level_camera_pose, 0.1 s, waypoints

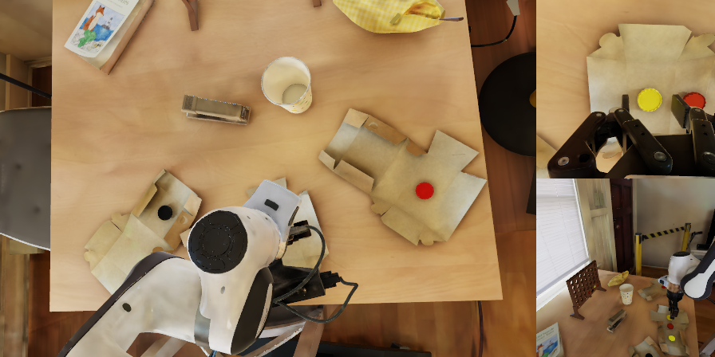R -177 814 -9, -1 100 0, -96 -1 -27, 53. Camera 848, -24 96 12, 97 24 0
R456703248499600500404499473053

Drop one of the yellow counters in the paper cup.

R456706248499600500404499473053
